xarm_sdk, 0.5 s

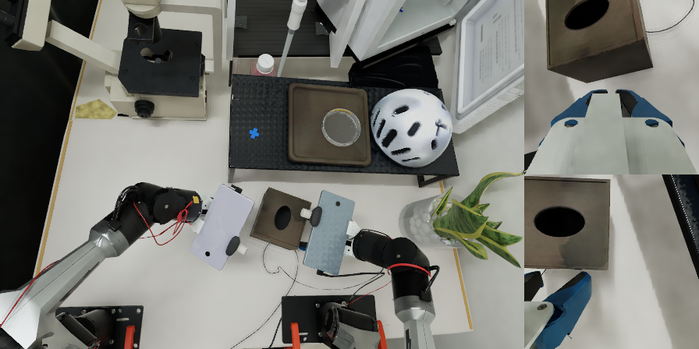R 205 -221 60, 24 41 -88, 94 -33 10, 56. L 263 -52 73, 3 -61 -79, -82 44 -37, 6. Camera 152 -5 854, 24 -13 -96, -3 -99 13
right.set_servo_cartesian([205.4, -221.4, 59.9, 173.7, -27.4, 73.3])
right.set_gripper_position(334)
left.set_servo_cartesian([262.8, -52.0, 72.9, -154.9, -29.0, -130.8])
left.set_gripper_position(37)

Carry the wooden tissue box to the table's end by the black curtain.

right.set_servo_cartesian([201.3, -202.3, 55.9, 177.2, -30.2, 69.7])
right.set_gripper_position(333)
left.set_servo_cartesian([260.6, -50.4, 50.5, -158.9, -31.6, -125.7])
left.set_gripper_position(0)
